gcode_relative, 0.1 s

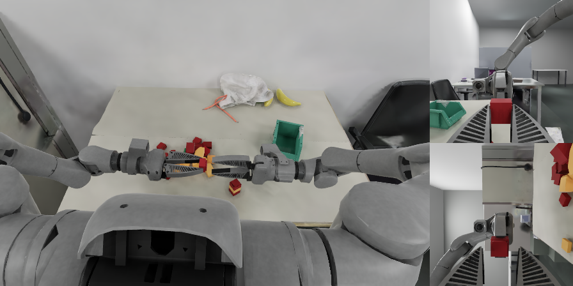R 383 -44 200, 0 100 0, 0 0 -100, 51. L 383 12 201, -1 -100 1, -100 1 0, 30. Camera -86 -37 821, 67 0 -74, 4 -100 3

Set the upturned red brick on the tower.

T1 G91 G1 X0.0 Y0.0 Z0.0 A-0.2 B-0.3 C0.1 S51.6
T2 G91 G1 X0.0 Y0.0 Z0.0 A0.0 B0.0 C0.0 S0.0
